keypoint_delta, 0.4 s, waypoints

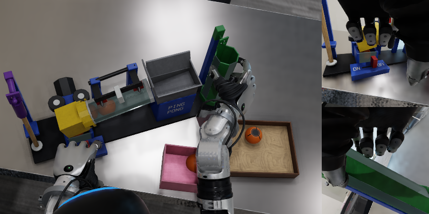R 201 708 468, -46 3 89, -89 -1 -46, 46, tips 8 -74 140, 8 -138 138, 15 -88 86, 26 -93 78, 38 -100 70. L -58 786 263, 41 91 11, -9 -7 99, 64, tips -2 65 132, -2 151 131, 11 95 81, 26 99 78, 41 103 69. Camera 865, 8 89 46, 100 -9 0

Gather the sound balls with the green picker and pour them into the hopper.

R498500509458500479540501521t500501500i500501500m500500500r500500500 L500501500499499505501500496t500500500i500500500
